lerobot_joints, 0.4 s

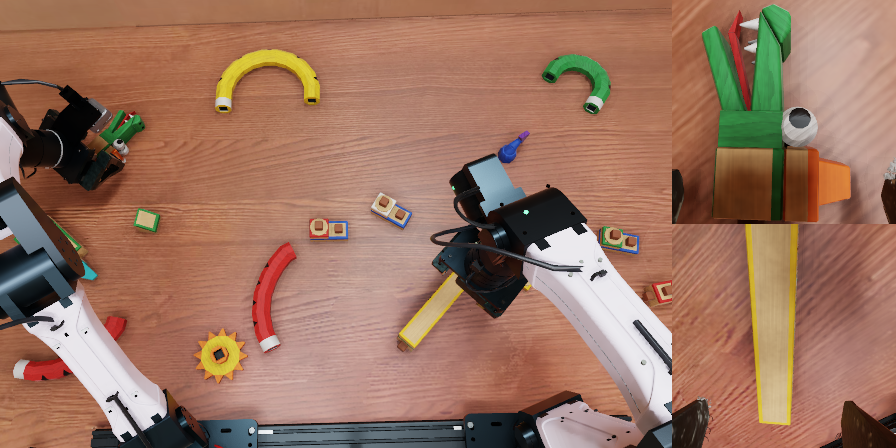R joints 21 80 58 -67 -6 65, 206 -150 129, -1 11 -99, -69 -72 -7, 62. L joints 30 138 109 -50 29 68, 476 431 41, 40 -33 -86, -66 -75 -1, 91. Camera 19 24 908, 34 1 -94, -2 -100 -1
{"right_j1.pos": 21.3, "right_j2.pos": 79.6, "right_j3.pos": 58.2, "right_j4.pos": -67.4, "right_j5.pos": -6.4, "right_j6.pos": 64.6, "right_grip.pos": 67, "left_j1.pos": 29.9, "left_j2.pos": 138.1, "left_j3.pos": 109.2, "left_j4.pos": -49.7, "left_j5.pos": 28.8, "left_j6.pos": 68.2, "left_grip.pos": 100}

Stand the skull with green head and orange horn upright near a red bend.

{"right_j1.pos": 21.3, "right_j2.pos": 79.6, "right_j3.pos": 58.2, "right_j4.pos": -67.4, "right_j5.pos": -6.4, "right_j6.pos": 64.6, "right_grip.pos": 68, "left_j1.pos": 29.2, "left_j2.pos": 141.1, "left_j3.pos": 110.2, "left_j4.pos": -48.6, "left_j5.pos": 27.7, "left_j6.pos": 67.7, "left_grip.pos": 100}
